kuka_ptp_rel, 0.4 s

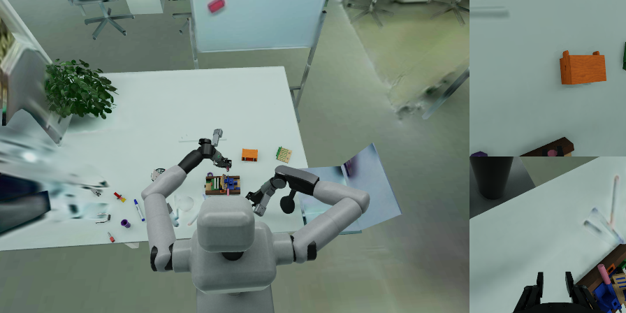R joints 82 60 -111 -109 -1 -21 44, 305 -100 78, -9 52 -85, 49 77 41, 31. L joints -69 18 77 -61 -137 53 47, 525 -3 85, 9 -39 -92, -18 -91 37, 13. Camera -170 4 1345, 51 -3 -86, -6 -100 0

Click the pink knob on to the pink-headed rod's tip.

R: PTP_REL {A1 -2.50, A2 -4.78, A3 2.11, A4 4.20, A5 -14.62, A6 -9.22, A7 -13.23}
R: GRIP(31.4)
L: PTP_REL {A1 0.02, A2 -10.70, A3 -1.17, A4 17.78, A5 -3.58, A6 3.87, A7 7.94}
L: GRIP(0.0)
